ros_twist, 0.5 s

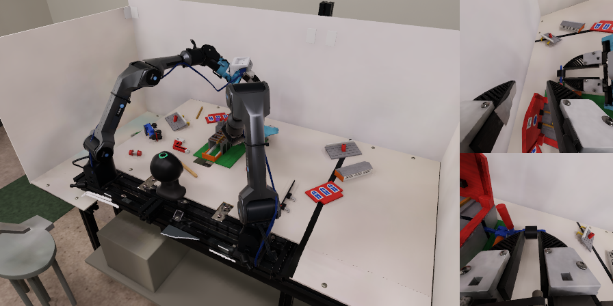R 450 -118 206, 91 -13 -40, 2 -94 35, 25. L 518 -31 316, 34 -72 -60, -93 -17 -33, 56. Camera -543 -509 840, 71 40 -57, 49 -87 0

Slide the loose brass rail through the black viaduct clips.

right_twist: {linear: {x: -0.080, y: 0.018, z: 0.054}, angular: {x: 0.03, y: 0.01, z: 0.05}}
right_gripper: {position: 0.070}
left_twist: {linear: {x: 0.009, y: 0.120, z: 0.042}, angular: {x: 0.01, y: 0.32, z: 0.62}}
left_gripper: {position: 0.024}
